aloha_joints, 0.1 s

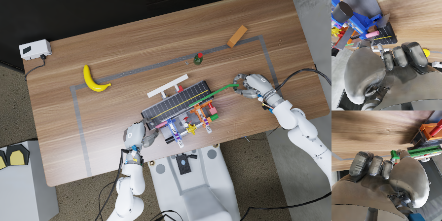R joints -73 -61 -2 -113 -1 -12 8, 533 -272 114, 17 49 -86, -93 36 2, 7, tips -56 -156 226, -55 -169 225, -28 -145 132, -7 -147 129, 13 -153 122. L joints 67 68 14 -145 -7 47 0, 450 132 155, 2 -49 -87, 93 33 -16, 20, tips -65 152 216, -65 181 218, -33 152 123, -12 154 120, 8 159 113. Camera 404 98 1133, 10 -3 -99, -28 -96 0
[1.173, 1.188, 0.236, -2.535, -0.117, 0.829, -0.004, 0.21, -0.065, 0.152, 0.216, -0.065, 0.181, 0.218, -0.033, 0.152, 0.123, -0.012, 0.154, 0.120, 0.008, 0.159, 0.113, -1.268, -1.065, -0.027, -1.969, -0.020, -0.203, 0.147, 0.07, -0.056, -0.156, 0.226, -0.055, -0.169, 0.225, -0.028, -0.145, 0.132, -0.007, -0.147, 0.129, 0.013, -0.153, 0.122]

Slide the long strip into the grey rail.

[1.173, 1.188, 0.236, -2.535, -0.117, 0.829, -0.004, 0.23, -0.065, 0.152, 0.216, -0.065, 0.180, 0.218, -0.033, 0.152, 0.123, -0.012, 0.154, 0.120, 0.008, 0.159, 0.113, -1.267, -1.061, -0.034, -1.986, -0.026, -0.222, 0.143, 0.00, -0.056, -0.155, 0.226, -0.055, -0.168, 0.225, -0.028, -0.145, 0.132, -0.007, -0.147, 0.129, 0.013, -0.153, 0.122]
